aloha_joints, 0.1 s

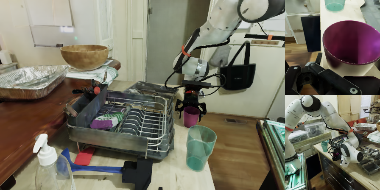R joints -3 47 -28 -112 58 90 10, 431 -48 34, -17 86 -48, 98 19 0, 84. Camera 385 621 465, 37 -82 -44, -91 -42 3
[-0.050, 0.813, -0.482, -1.957, 1.010, 1.563, 0.167, 1.00]

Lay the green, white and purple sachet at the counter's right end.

[-0.082, 0.815, -0.516, -1.895, 0.972, 1.501, 0.185, 1.00]
